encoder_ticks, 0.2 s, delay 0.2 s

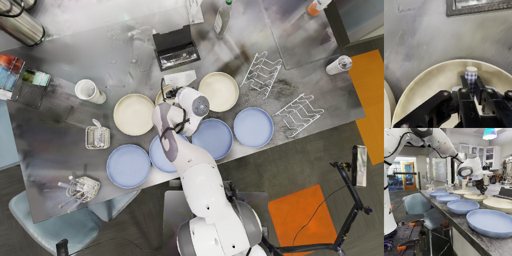R joints 28 35 -10 -102 44 162 146, 729 240 53, 42 30 -86, 29 -94 -18, 14. Camera 450 206 988, 10 -6 -99, 2 -100 6
2367,2444,1933,889,2552,3887,3711,14

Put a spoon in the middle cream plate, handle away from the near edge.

2370,2480,1935,928,2550,3886,3701,0
